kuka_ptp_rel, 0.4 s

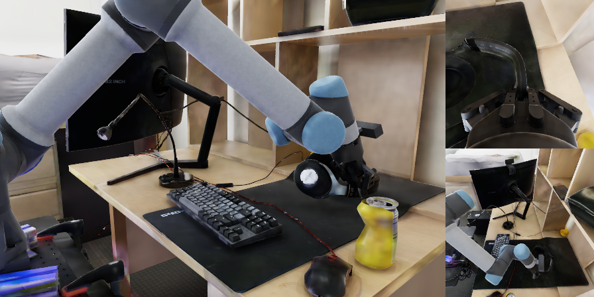R joints -212 -43 82 -153 -82 -16, 772 -287 66, 42 -11 -90, -26 -97 0, 12. Camera -11 -691 344, 62 75 -20, 77 -64 -1

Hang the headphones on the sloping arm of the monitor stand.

PTP_REL {A1 -0.18, A2 -3.24, A3 3.05, A4 0.21, A5 0.07, A6 -0.17}
GRIP(0.0)
